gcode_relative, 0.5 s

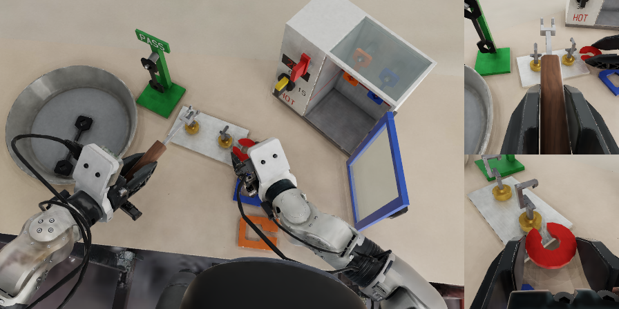R 320 55 31, 68 57 -45, 65 -76 1, 44. L 243 200 110, 81 -40 -42, -44 -90 0, 18. Camera 72 32 681, 34 7 -94, 19 -98 0

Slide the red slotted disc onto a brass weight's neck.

T1 G91 G1 X4.6 Y10.1 Z-0.3 A-0.2 B-0.7 C2.2 S0.0
T2 G91 G1 X0.0 Y0.0 Z0.0 A0.0 B0.0 C0.0 S0.0
